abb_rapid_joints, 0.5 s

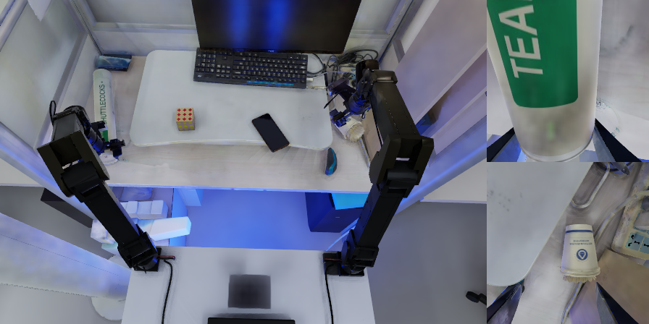R joints -3 111 99 -59 -1 -36, 448 -313 141, 29 -1 -96, 52 -84 17, 74. L joints 33 109 78 -52 2 16, 316 488 35, 5 2 -100, 28 -96 0, 66. Camera -140 25 930, 46 0 -89, 2 -100 1
T_ROB_R: MoveAbsJ [-2.7,110.5,99.4,-59.0,-0.9,-35.5], vmax, fine, tool0;
T_ROB_R: g_MoveTo 73.6;
T_ROB_L: MoveAbsJ [33.2,109.0,77.7,-52.3,2.0,15.8], vmax, fine, tool0;
T_ROB_L: g_MoveTo 65.7;

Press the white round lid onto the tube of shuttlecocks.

T_ROB_R: g_MoveTo 73.3;
T_ROB_L: MoveAbsJ [33.2,108.9,77.1,-51.0,2.0,15.8], vmax, fine, tool0;
T_ROB_L: g_MoveTo 77.8;
